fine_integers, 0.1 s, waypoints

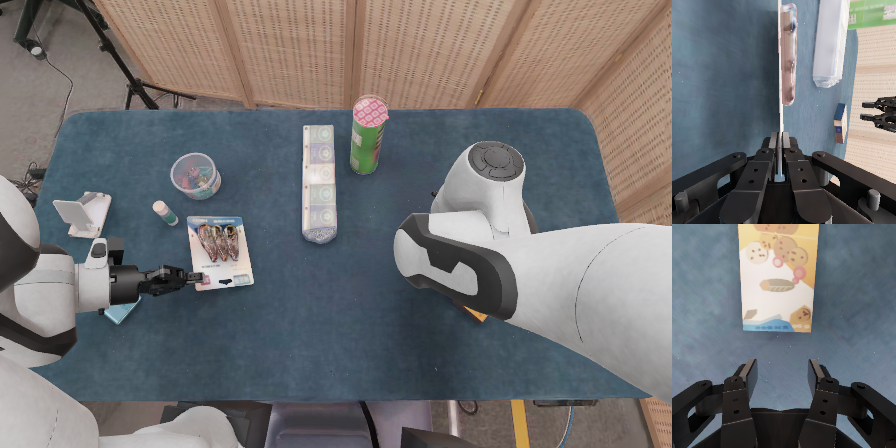R 439 -149 104, -1 1 -100, -84 54 1, 46. L 306 333 61, 34 -80 -50, 19 -46 87, 3. Camera 152 3 862, 37 7 -93, 15 -99 -1
43858,-14869,10383,15049,-27569,-193,4570,30586,33313,6150,20599,4160,2419,289

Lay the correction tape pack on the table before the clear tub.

44473,-15074,9164,14808,-27701,-30,4600,30596,33351,6163,20646,4052,2268,23
